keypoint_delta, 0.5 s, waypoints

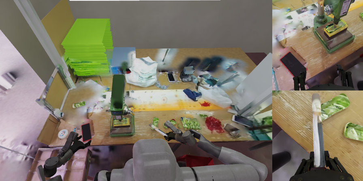R 253 1066 377, -38 85 37, 70 0 71, 23. L -349 913 296, 32 59 74, 92 -1 -39, 72. Camera 1173, 0 78 62, 100 0 0

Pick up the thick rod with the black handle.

R501499495517501516484501483 L500500500496500502504500498
